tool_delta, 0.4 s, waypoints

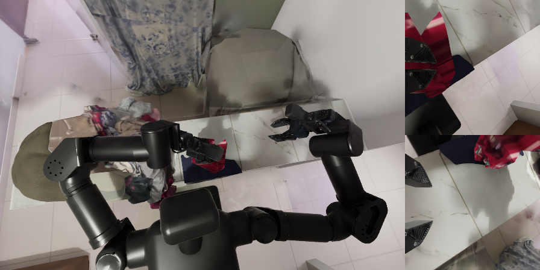R 368 749 246, -38 92 12, 31 0 95, 50. L 91 763 127, 53 84 -10, -37 13 -92, 9. Camera 973, 5 96 29, 100 -6 0

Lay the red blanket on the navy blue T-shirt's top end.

R500500500500500500501 L431527544499487500491
